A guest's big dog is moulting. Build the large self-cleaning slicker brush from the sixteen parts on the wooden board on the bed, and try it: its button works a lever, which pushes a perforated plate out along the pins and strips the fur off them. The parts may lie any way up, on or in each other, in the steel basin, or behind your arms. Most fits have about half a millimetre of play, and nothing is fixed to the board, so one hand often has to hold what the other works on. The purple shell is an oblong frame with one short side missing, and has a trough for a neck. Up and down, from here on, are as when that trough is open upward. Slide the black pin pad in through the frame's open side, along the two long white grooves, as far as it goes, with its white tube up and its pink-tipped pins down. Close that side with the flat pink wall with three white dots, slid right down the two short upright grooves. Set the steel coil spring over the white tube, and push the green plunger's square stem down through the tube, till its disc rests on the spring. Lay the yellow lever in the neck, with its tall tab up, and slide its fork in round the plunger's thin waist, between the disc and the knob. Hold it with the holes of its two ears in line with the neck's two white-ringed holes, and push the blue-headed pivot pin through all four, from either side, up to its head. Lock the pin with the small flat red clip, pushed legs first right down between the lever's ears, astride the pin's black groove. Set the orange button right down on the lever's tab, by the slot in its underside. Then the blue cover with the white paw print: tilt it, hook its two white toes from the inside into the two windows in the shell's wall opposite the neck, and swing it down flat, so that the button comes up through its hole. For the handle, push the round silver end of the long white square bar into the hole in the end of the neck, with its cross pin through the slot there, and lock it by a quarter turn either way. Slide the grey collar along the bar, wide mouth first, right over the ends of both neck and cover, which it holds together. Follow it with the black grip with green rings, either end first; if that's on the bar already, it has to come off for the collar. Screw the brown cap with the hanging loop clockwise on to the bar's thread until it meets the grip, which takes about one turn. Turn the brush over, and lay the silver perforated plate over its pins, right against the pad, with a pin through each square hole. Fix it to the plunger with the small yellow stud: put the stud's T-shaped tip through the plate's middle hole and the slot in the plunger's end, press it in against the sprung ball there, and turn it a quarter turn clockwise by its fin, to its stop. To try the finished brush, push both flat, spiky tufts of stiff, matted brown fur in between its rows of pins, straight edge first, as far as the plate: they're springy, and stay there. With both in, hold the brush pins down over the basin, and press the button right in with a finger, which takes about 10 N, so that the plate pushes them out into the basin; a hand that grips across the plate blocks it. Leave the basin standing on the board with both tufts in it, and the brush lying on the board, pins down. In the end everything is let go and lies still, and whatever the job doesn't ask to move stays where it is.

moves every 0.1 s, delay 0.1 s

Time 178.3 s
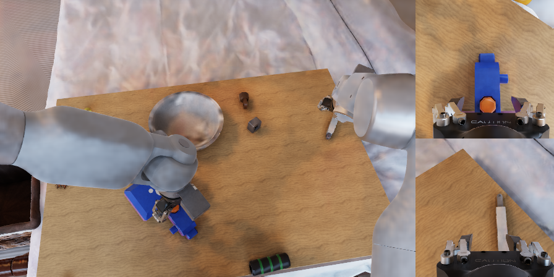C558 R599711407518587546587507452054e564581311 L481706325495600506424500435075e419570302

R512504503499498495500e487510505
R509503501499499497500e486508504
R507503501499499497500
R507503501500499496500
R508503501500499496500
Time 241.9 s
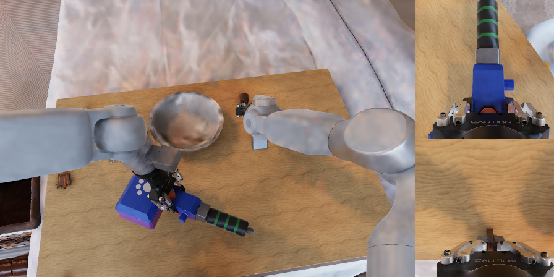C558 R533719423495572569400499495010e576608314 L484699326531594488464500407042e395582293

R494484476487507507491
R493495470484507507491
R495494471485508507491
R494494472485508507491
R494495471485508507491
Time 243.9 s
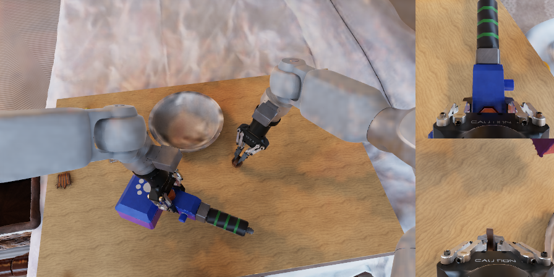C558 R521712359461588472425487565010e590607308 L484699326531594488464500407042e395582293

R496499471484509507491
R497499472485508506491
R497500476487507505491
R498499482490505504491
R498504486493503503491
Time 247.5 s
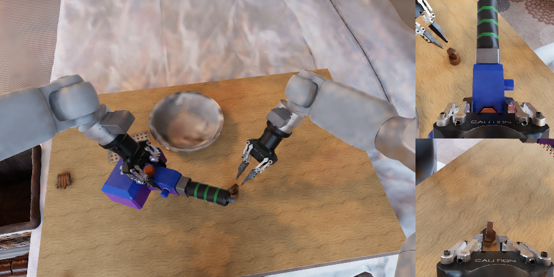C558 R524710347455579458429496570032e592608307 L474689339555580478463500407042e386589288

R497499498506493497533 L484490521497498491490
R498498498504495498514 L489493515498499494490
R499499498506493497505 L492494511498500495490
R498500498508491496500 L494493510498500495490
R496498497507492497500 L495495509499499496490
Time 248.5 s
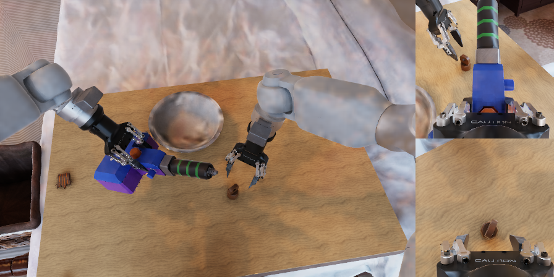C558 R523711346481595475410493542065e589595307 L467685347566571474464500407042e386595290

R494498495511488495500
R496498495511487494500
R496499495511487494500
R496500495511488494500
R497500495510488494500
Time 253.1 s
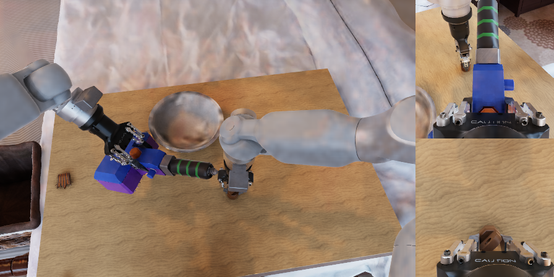C558 R520723344500600500401500510032e587593307 L467685347566571475464500407042e387592290

R516450499508491504490
R521454498511488505490
R521459493511487505490
R518462492511487506490
R515464492512487506490
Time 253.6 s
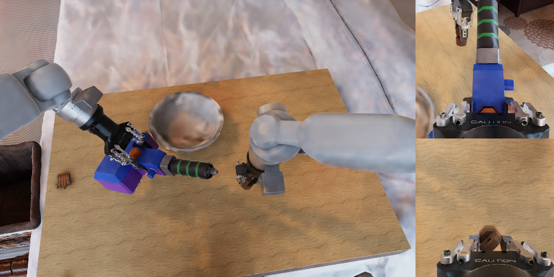C558 R529701343491598518401493488032e605582292 L467685347566571475464500407042e387592290

R514466492512487506490
R510467491511487506490
R510469493511487506490e535500454
R507471493511487506490e531503453
R507471493511487506490
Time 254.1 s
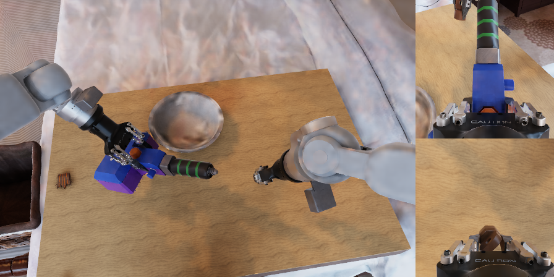C558 R535685340475591534408489461032e624583270 L467685347566571475464500407042e387592290

R503473493512487506490
R502475494512488507490
R499477493511487507490e519517459
R499478494511488506490e514516462
R496479495512488506490
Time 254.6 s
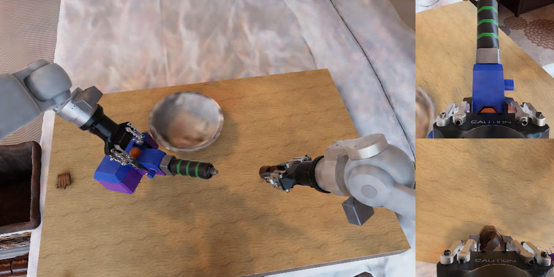C558 R535673337457579544422492437032e635592249 L467685347566571475464500407042e387592290

R494480494511487506490
R491483494511487506490
R490484495512488507490
R487487493511487507490
R486487494511487506490e502512487
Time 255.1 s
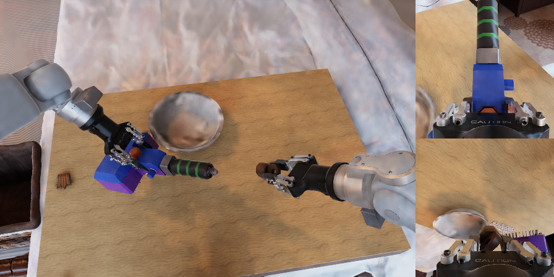C558 R530665334438563546441501419032e639602236 L467685347566571475464500407042e387592290

R485490495511487506490
R484491495511487506490
R482494495511488505490
R480496494511487505490
R478500493509488504490
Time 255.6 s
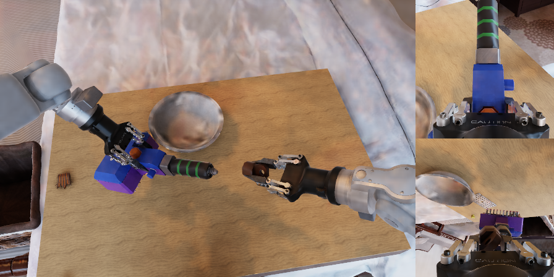C558 R520659331421546541462515409032e639603236 L467685347566571475464500407042e387592290

R482504496507491503490
R484504496506492503490
R491504498503495502490
R493504500
R493503501501499500490
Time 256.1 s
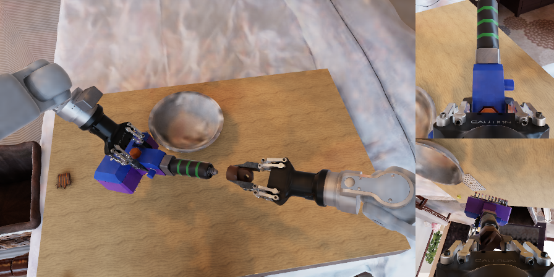C558 R513661330415540535472522407032e637598244 L467685347566571475464500407042e387592290

R491502500502498501490
R492502501
R494502501501498500490
R494501502
R494502503
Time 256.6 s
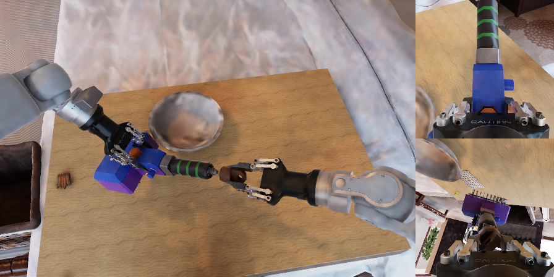C558 R510662330414539533474524406032e636595249 L467685347566571475464500407042e387592290

R496501502
hold
R500498501
R500498501
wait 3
R500499501
R501499502501500499490
R501499502
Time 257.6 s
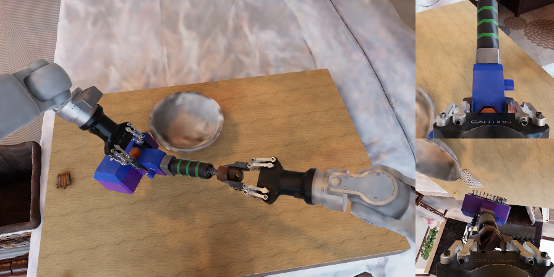C558 R509662331414538533474524406032e635594252 L467685347566571475464500407042e387592290

R498501502
R495503502
R494504501
R494504500
R494504501
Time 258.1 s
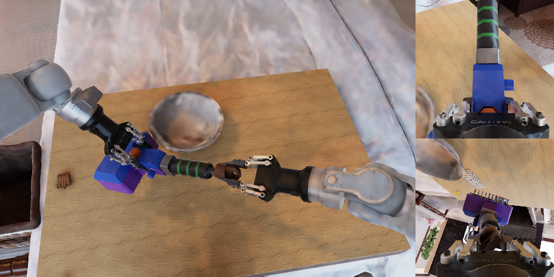C558 R507662332414539534474525407032e634593255 L467685347566571475464500407042e387592290

R494504501
R497504500
R499502499
R500500500
hold
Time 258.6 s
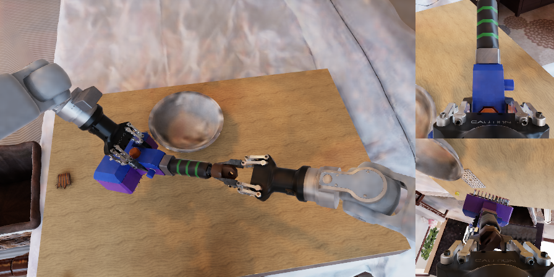C558 R506663333414539534475525407032e633592257 L467685347566571475464500407042e387592290

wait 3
R500501499
R500502499499499500490
R500502498
R501503499499499501490
R501503499
R501503499
R500502499
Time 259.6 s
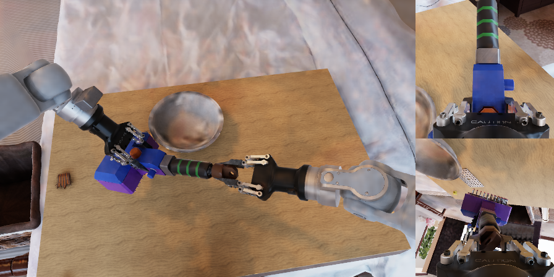C558 R506663333413538532476524406032e633592257 L467684347566571475464500407042e387592290

hold
L498501501
L498501501
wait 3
R500501500480509506490
R499501500461518513490
R497501500456519516490
R498501500456519516490
R499501500456520515490
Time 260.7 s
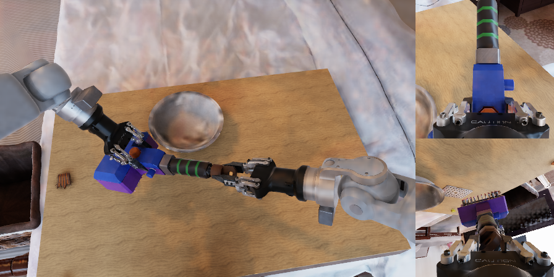C558 R505664333414539532453458423032e633593258 L467685348566571475464500407042e387592290

R499500500455520515490
R499500499456519516490
R500500500457520516490
R500500501456520515490
R500500500456519515490
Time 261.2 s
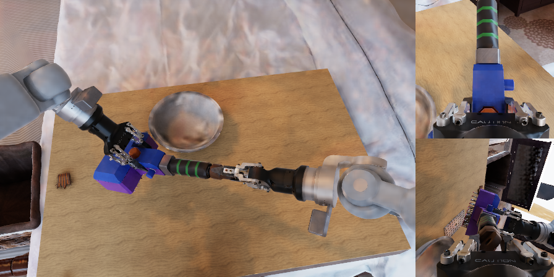C558 R505664332414539532460409504032e633594258 L467685347566571475464500407042e387592290

R500500501456520515490
R500500501456520515490
R499501500457519515490
R499501501457520515490
R500501500456520515490
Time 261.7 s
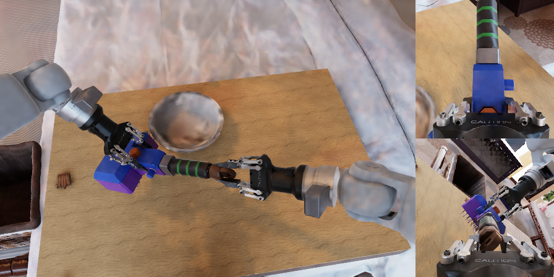C558 R505664333414539532503441581032e633594258 L467685348566571475464500407042e387592290

R501501499456520515490
R501500500456520515490
R500501500456520515490
R498502501456520516490
R498502500456519516490
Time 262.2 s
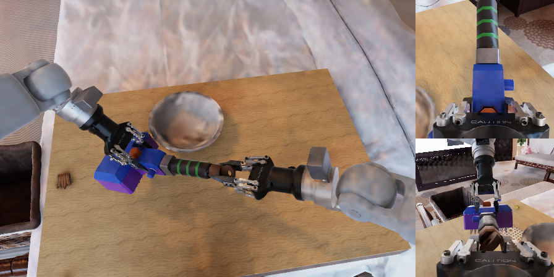C558 R504664333413539532543526586032e633595258 L467685348566571475464500407042e387592290

R500501500456519515490
R501501500456520515490
R501501500456520515490
R500501500456519515490
R500501500475511508490
